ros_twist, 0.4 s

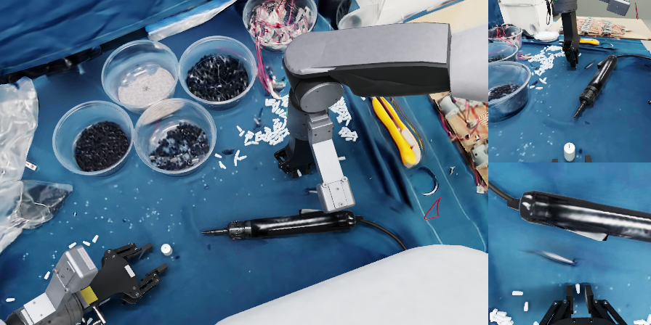R 344 -155 20, -13 2 -99, 13 99 1, 15. L 292 135 30, 22 -84 -49, -97 -25 1, 35. Camera 109 47 850, 32 -13 -94, -38 -92 0

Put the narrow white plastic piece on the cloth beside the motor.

right_twist: {linear: {x: 0.001, y: 0.001, z: -0.020}, angular: {x: 0.00, y: -0.01, z: 0.00}}
right_gripper: {position: 0.014}
left_twist: {linear: {x: -0.033, y: 0.131, z: 0.134}, angular: {x: 0.00, y: -0.01, z: 0.00}}
left_gripper: {position: 0.036}
